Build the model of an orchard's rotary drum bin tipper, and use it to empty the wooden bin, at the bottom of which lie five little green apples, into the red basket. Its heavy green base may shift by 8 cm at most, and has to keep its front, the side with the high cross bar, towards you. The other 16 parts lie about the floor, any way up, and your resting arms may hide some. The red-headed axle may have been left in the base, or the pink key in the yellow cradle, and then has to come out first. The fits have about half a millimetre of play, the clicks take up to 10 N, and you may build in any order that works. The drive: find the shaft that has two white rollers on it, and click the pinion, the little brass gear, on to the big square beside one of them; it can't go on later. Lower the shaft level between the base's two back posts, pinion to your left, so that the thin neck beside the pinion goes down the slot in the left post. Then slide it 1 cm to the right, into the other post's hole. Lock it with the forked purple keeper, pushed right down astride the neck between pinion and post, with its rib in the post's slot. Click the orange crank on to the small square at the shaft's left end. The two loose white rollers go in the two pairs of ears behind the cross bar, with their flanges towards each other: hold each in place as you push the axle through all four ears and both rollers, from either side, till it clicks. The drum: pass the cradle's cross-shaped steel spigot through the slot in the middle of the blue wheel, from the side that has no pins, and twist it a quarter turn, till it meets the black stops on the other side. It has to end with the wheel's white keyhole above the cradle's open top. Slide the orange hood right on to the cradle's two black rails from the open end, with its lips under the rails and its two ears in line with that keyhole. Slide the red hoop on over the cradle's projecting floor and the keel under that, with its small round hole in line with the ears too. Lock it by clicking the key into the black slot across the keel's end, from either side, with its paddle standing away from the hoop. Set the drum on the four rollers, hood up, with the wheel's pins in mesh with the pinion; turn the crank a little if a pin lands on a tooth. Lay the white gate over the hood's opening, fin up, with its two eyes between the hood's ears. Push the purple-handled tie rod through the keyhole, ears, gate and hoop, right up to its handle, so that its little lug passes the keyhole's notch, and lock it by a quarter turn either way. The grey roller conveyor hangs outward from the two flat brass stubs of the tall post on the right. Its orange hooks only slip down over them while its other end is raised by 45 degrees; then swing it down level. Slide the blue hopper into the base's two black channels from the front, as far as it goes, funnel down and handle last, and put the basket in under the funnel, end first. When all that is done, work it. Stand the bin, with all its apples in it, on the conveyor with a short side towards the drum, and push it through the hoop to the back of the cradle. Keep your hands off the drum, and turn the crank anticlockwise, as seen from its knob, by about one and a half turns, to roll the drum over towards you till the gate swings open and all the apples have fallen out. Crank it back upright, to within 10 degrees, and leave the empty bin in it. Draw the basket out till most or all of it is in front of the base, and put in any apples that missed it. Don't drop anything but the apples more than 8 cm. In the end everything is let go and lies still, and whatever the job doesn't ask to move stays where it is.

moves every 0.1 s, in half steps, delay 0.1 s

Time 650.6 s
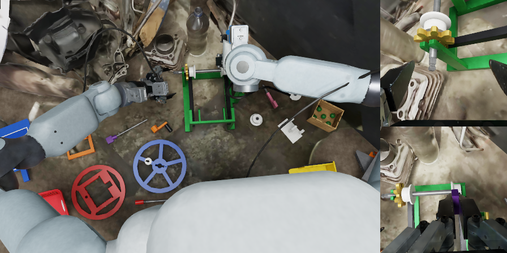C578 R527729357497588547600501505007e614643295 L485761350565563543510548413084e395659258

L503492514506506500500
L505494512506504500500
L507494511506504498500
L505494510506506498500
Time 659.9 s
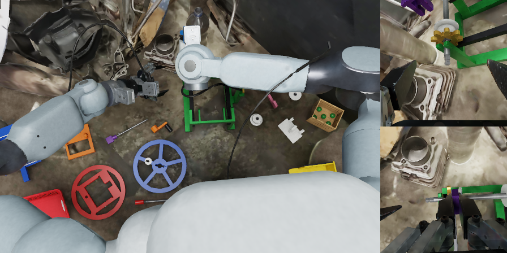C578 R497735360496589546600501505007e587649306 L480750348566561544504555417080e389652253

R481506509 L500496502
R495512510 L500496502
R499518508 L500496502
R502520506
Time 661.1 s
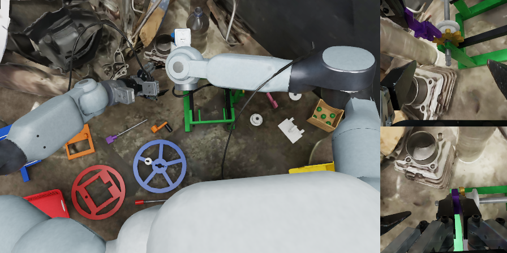C578 R492742362496589546600501505007e580651307 L480750348567561544504555417080e389652253

R502500504
R502500504
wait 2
R502500502
R504500502504500500494
R504502502
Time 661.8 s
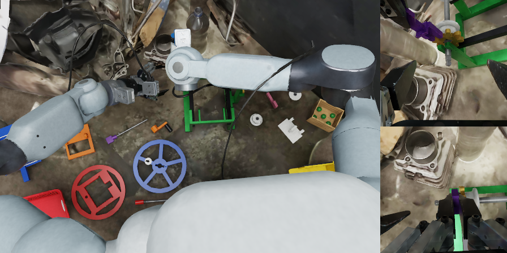C578 R492742362496588547600501505007e580650308 L480750348567561544504555417080e389652253

R502506498
R500510498
R502510498
R502510498
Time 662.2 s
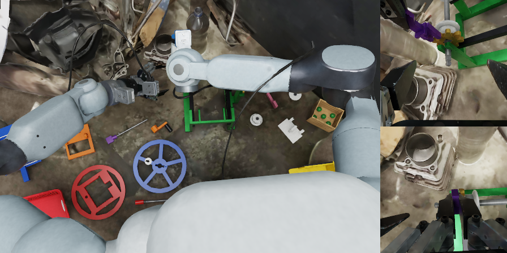C578 R493742363496588548600502505007e580650307 L480750348567561544504555417080e389652253

R502510498
R502514498
R504518498
R504514498
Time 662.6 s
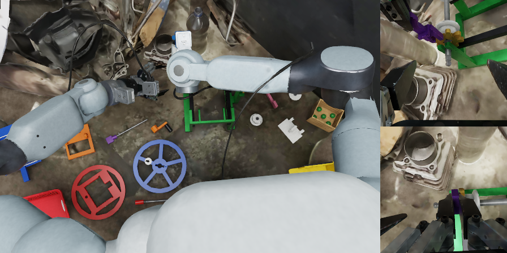C578 R493744363496588548600502505007e580651307 L480750348567561544504555417080e389652253

R504512498
R502510498
R502510498
R500510498
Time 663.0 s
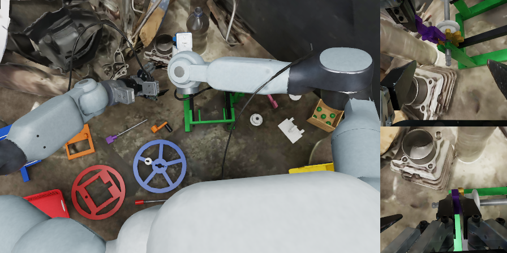C578 R493746363496588548600501505007e580651307 L480750348567561544504555417080e389652253

R500510498
R500512496
R502514498
R502516498
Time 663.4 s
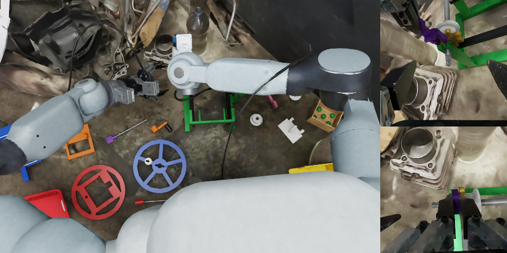C578 R493747363496588548600502505007e580652307 L480750348567561544504555417080e389652253

R502514498
R500510498
R500510498
R500510498e501516492
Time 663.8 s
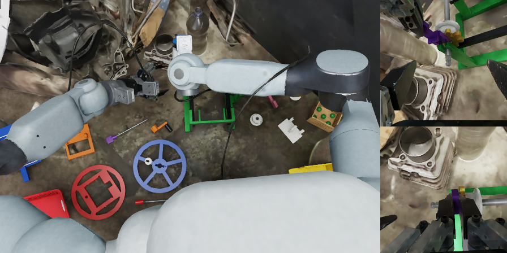C578 R493749363496588548600501505007e579653306 L480750348567561544504555417080e389652253

R502510496e503518490
R502510496
R502512496
R500500500
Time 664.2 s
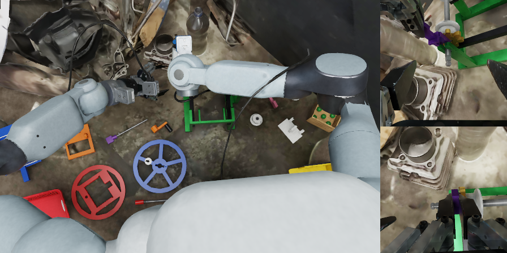C578 R493750363496588548600502505007e579655305 L480750348567561544504555417080e389652253

R500500500
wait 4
R500496500
R500494500
R500494500
